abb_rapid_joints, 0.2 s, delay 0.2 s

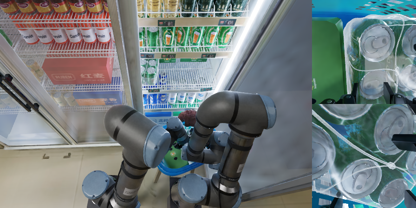R joints -97 -122 -156 32 105 -155, 358 -315 -156, 41 21 -89, 39 84 38, 88. L joints -124 -117 -131 -11 72 -62, 284 -244 -141, -2 -36 -93, 43 -84 32, 41. Camera -135 -36 984, 54 0 -84, 3 -100 2
T_ROB_R: MoveAbsJ [-96.6,-122.3,-155.7,31.6,104.8,-155.3], vmax, fine, tool0;
T_ROB_R: g_MoveTo 87.6;
T_ROB_L: MoveAbsJ [-124.3,-116.6,-130.6,-11.3,72.1,-61.9], vmax, fine, tool0;
T_ROB_L: g_MoveTo 40.8;

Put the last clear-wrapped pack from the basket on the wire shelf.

T_ROB_R: MoveAbsJ [-98.2,-102.8,-154.6,8.9,108.1,-157.4], vmax, fine, tool0;
T_ROB_L: MoveAbsJ [-124.3,-107.8,-129.3,-20.0,71.5,-61.9], vmax, fine, tool0;
T_ROB_L: g_MoveTo 39.9;
